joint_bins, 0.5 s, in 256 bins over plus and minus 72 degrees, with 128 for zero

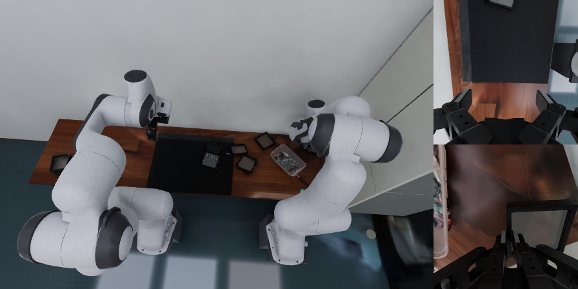R joints 2 13 -16 -142 -22 148 -98, 424 -455 66, -14 -23 -96, 85 -53 0, 7. L joints 0 -41 -1 -154 1 113 44, 330 309 311, 1 2 -100, -100 0 -1, 85. Camera -178 17 1156, 47 3 -88, 7 -100 1

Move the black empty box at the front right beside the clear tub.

128 127 128 127 128 127 129 0 128 128 128 128 128 128 128 255
